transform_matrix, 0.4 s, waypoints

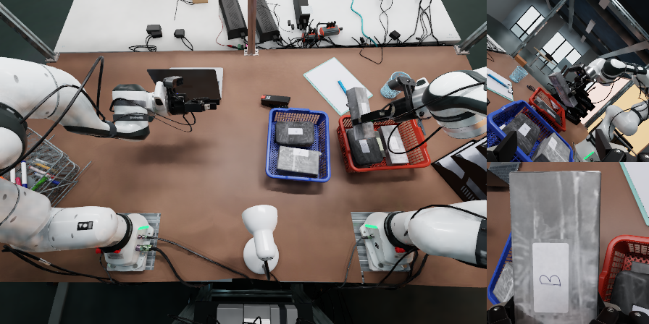R 379 -390 237, 15 54 -83, 29 -83 -48, 78. L 433 137 289, -1 -100 0, -70 0 71, 88. Camera -11 34 933, 32 2 -95, 0 -100 -2
right matrix: 0.945 0.289 0.154 0.379 0.165 -0.826 0.540 -0.390 0.284 -0.484 -0.828 0.237; gripper: 0.078
left matrix: 0.709 -0.705 -0.008 0.433 -0.009 0.002 -1.000 0.137 0.705 0.709 -0.004 0.289; gripper: 0.088

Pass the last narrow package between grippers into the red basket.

right matrix: 0.986 0.150 0.077 0.362 0.135 -0.975 0.176 -0.556 0.101 -0.163 -0.981 0.237; gripper: 0.038
left matrix: 0.709 -0.705 -0.008 0.434 -0.009 0.003 -1.000 0.137 0.705 0.709 -0.005 0.289
